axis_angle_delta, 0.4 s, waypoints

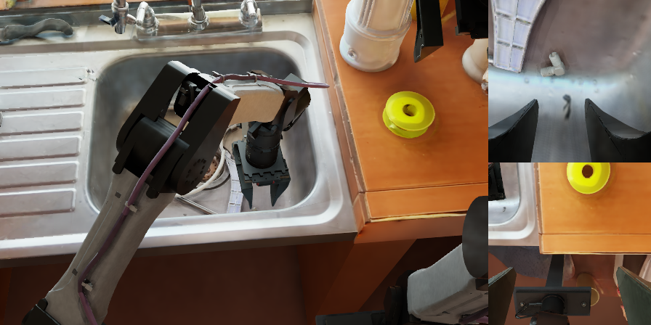R 271 -278 265, 46 1 -89, 0 -100 -1, 87. L 291 -61 -147, -9 7 -99, 9 -99 -7, 40. Camera -117 4 701, 50 -4 -87, -8 -100 0

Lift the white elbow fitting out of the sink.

right position: 0.0 0.0 0.0
left position: -0.6 0.9 -1.9; rotation: 0.29 0.96 -0.01 0.3; gripper: 4.0
